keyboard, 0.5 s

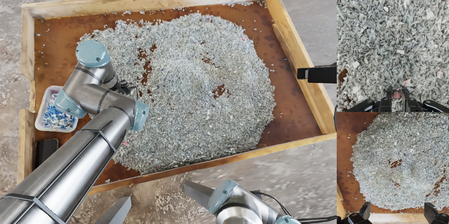R 352 306 204, -10 87 49, -98 0 -20, 88. L -156 697 276, 0 100 0, -77 0 -64, 20. Camera 730, 8 95 31, 100 -9 0

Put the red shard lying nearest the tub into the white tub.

L> d1 w1 x20
